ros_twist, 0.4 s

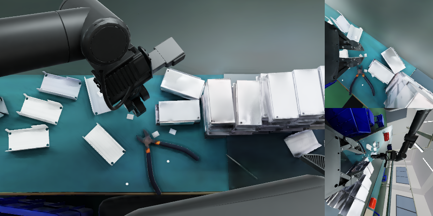R 149 -213 191, 68 68 -26, 71 -71 0, 69. L 344 83 49, 0 0 -100, -86 -51 0, 26. Camera 148 35 836, 22 -2 -97, -11 -99 0

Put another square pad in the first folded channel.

right_twist: {linear: {x: 0.000, y: 0.000, z: 0.000}, angular: {x: 0.00, y: 0.00, z: 0.00}}
right_gripper: {position: 0.070}
left_twist: {linear: {x: -0.008, y: -0.017, z: -0.005}, angular: {x: 0.00, y: -0.01, z: 0.07}}
left_gripper: {position: 0.026}
